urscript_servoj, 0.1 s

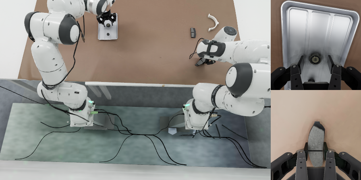R joints -12 -22 4 -170 6 148 47, 319 -451 12, 0 0 -100, -85 -52 0, 35. L joints -10 23 -9 -110 5 134 -31, 602 246 15, 0 0 -100, 20 -98 1, 58. Camera -230 24 1069, 29 0 -96, 3 -100 1
servoj([-0.2140, -0.3854, 0.0735, -2.9616, 0.0966, 2.5830, 0.8258]) # right
rq_move(154) # right
servoj([-0.1761, 0.4014, -0.1601, -1.9206, 0.0875, 2.3349, -0.5327]) # left
rq_move(86) # left

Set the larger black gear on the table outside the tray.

servoj([-0.2144, -0.3810, 0.0778, -2.9512, 0.0939, 2.5688, 0.8325]) # right
rq_move(255) # right
